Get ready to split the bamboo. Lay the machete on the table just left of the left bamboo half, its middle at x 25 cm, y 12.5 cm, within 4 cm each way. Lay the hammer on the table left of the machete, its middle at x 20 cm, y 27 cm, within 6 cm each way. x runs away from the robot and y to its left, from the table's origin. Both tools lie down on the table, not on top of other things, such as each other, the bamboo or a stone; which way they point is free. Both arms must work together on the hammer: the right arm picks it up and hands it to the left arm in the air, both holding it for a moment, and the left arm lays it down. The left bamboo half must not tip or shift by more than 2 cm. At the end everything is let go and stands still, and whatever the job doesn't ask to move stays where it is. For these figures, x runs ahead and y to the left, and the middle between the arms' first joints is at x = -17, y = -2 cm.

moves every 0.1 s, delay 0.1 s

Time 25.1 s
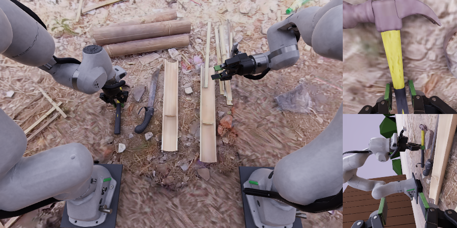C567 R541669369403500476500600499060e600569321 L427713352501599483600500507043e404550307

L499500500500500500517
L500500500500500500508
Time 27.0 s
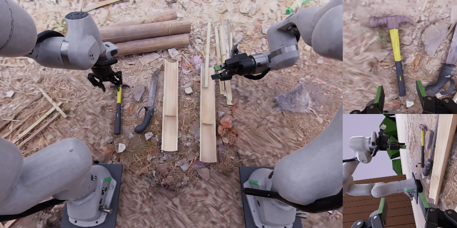C567 R541669369403500476500600499060e600569321 L426683358501599483600500507061e414536284

hold
hold
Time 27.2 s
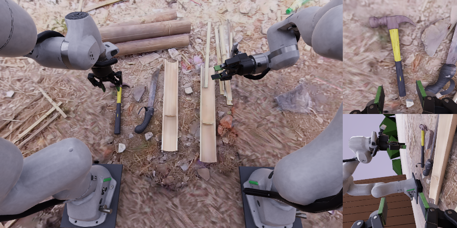C567 R541669369403500476500600499060e600569321 L426683358501599483600500507061e414537284

hold
hold
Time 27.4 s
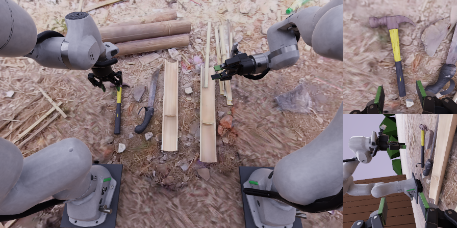C567 R541669369403500476500600499060e600569321 L426683358501599483600500507061e414537284

hold
hold
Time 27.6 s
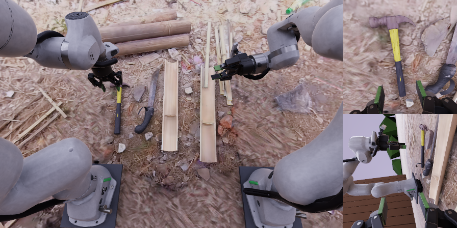C567 R541669369403500476500600499060e600569321 L426683358501599483600500507061e414537284

hold
hold
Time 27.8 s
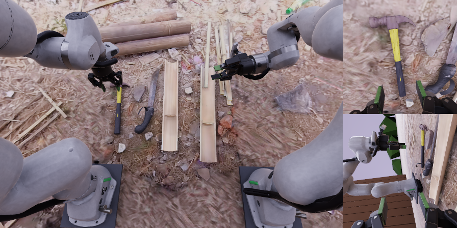C567 R541669369403500476500600499060e600569321 L426683358501599483600500507061e414537284

done
